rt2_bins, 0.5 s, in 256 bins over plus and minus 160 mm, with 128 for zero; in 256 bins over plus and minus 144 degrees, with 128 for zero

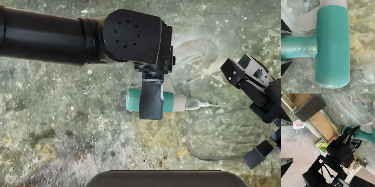R 348 -142 203, 76 63 -19, -34 62 70, 58. L 395 22 39, 17 6 -98, 5 100 7, 42. Camera 151 -1 857, 21 6 -98, 2 -100 -6

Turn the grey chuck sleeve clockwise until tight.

0 117 135 128 121 122 132 115 108 124 153 127 108 124 255
